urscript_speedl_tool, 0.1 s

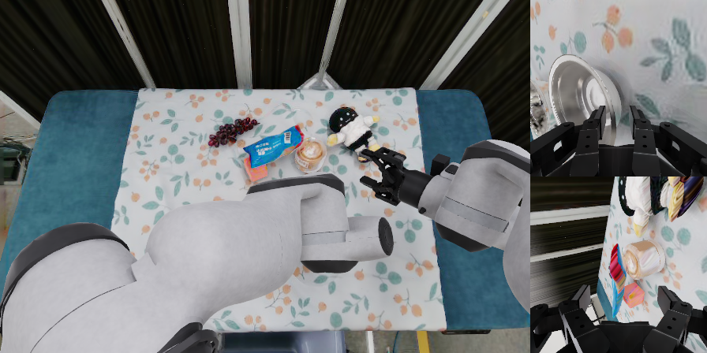R 241 701 292, -65 48 59, 22 86 -46, 76. L 22 834 124, -61 79 6, 77 62 -15, 28. Camera 865, 0 93 36, 100 0 0

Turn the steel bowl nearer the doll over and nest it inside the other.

speedl(in_tool([0.000, 0.000, 0.000, 0.00, 0.00, 0.00]), a=5) # right
rq_move(27) # right
speedl(in_tool([0.000, 0.004, -0.029, 0.15, 0.06, -0.02]), a=5) # left
rq_move(171) # left
